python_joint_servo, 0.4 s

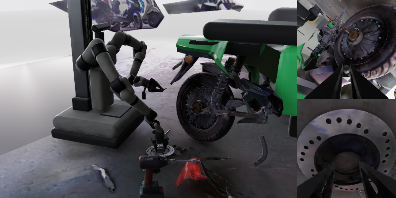R joints -44 14 -87 -55 -23 12 -42, 428 -91 15, 7 -3 -100, 83 56 4, 49. L joints -49 63 -111 -129 -110 71 -43, 361 128 341, 96 -5 -27, -15 73 -67, 15. Camera 927 -1647 956, -33 88 -34, 94 35 0
right.servo_j([-0.765, 0.245, -1.522, -0.958, -0.395, 0.211, -0.736])
right.gripper.move(0.049)
left.servo_j([-0.851, 1.100, -1.945, -2.252, -1.925, 1.244, -0.751])
left.gripper.move(0.015)

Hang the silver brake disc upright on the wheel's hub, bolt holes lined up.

right.servo_j([-0.788, 0.272, -1.533, -1.014, -0.374, 0.223, -0.746])
right.gripper.move(0.062)
left.gripper.move(0.010)
